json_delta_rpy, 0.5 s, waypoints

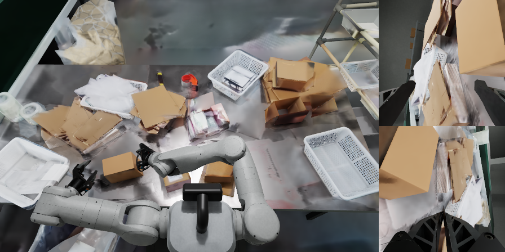R 398 327 223, 52 69 -51, 42 32 85, 4. L 319 560 199, 92 -22 -32, -36 -15 -92, 82. Camera -149 24 1281, 56 2 -83, 2 -100 -1

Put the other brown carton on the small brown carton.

{"right": {"position": {"x": 1.1, "y": 4.5, "z": -73.9}, "rotation": {"roll": 0.0, "pitch": -0.2, "yaw": 0.0}}, "left": {"position": {"x": 1.6, "y": -3.5, "z": -77.2}, "rotation": {"roll": 0.1, "pitch": 0.0, "yaw": 0.0}}}
